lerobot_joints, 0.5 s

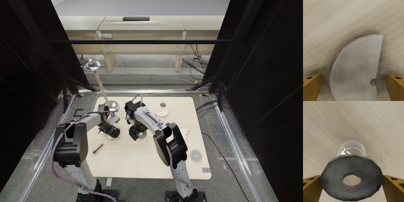R joints 37 121 102 -72 0 -10, 323 19 87, -2 -2 -100, 73 -68 0, 71. L joints 3 110 67 -38 6 30, 367 227 14, 16 -8 -98, -45 -89 1, 77. Camera -43 -57 830, 64 2 -76, 2 -100 -1
{"right_j1.pos": 36.6, "right_j2.pos": 121.2, "right_j3.pos": 101.8, "right_j4.pos": -72.1, "right_j5.pos": 0.4, "right_j6.pos": -10.2, "right_grip.pos": 75, "left_j1.pos": 3.4, "left_j2.pos": 109.9, "left_j3.pos": 66.9, "left_j4.pos": -38.3, "left_j5.pos": 5.9, "left_j6.pos": 29.6, "left_grip.pos": 82}

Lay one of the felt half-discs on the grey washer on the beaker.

{"right_j1.pos": 36.6, "right_j2.pos": 120.9, "right_j3.pos": 101.2, "right_j4.pos": -71.6, "right_j5.pos": 0.4, "right_j6.pos": -10.2, "right_grip.pos": 95, "left_j1.pos": 3.4, "left_j2.pos": 109.9, "left_j3.pos": 66.8, "left_j4.pos": -38.0, "left_j5.pos": 6.3, "left_j6.pos": 29.6, "left_grip.pos": 16}
